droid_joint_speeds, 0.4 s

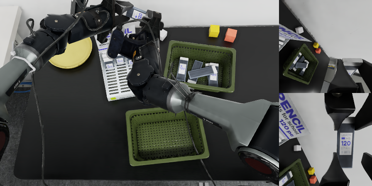R joints 54 112 -81 -91 53 41, 439 -10 319, 96 -4 -29, 26 -33 91, 46. L joints -17 104 -78 -76 24 -4, 477 45 325, 64 -64 -42, 27 -33 91, 31. Camera -3 0 847, 42 2 -91, -2 -100 -4

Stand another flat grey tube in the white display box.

[-0.04, -0.06, -0.11, 1.05, 0.25, -1.25, 0.25, -0.01, -0.24, 0.29, -0.02, -0.12, 0.17, 0.80]
